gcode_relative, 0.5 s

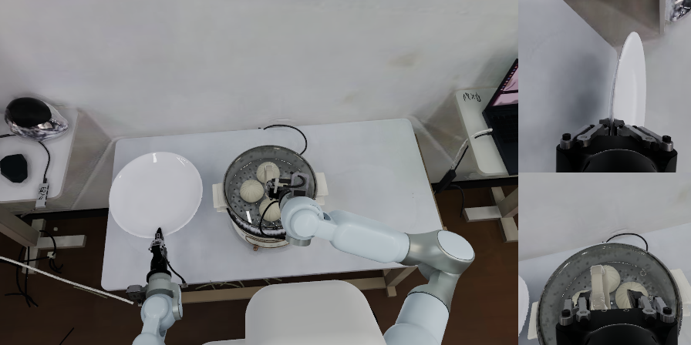R 536 -60 312, 69 9 -72, -9 -97 -21, 54. L 490 328 129, 93 10 -35, 35 4 94, 7. Camera 0 18 1390, 47 -2 -88, -8 -100 -2

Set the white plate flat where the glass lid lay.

T1 G91 G1 X7.2 Y27.2 Z-11.6 A-9.6 B-0.6 C2.1 S54.5
T2 G91 G1 X-13.4 Y1.9 Z-65.9 A-0.1 B1.4 C-1.2 S0.0
